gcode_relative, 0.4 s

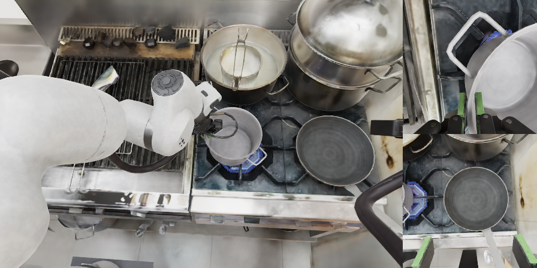R 348 -361 411, 47 1 -88, 0 -100 -1, 86. L 454 30 124, 13 -20 -97, 0 -98 21, 9. Camera 71 -7 928, 43 6 -90, 7 -100 -3

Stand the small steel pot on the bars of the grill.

T2 G91 G1 X0.3 Y0.0 Z3.2 A0.0 B0.2 C0.0 S0.0
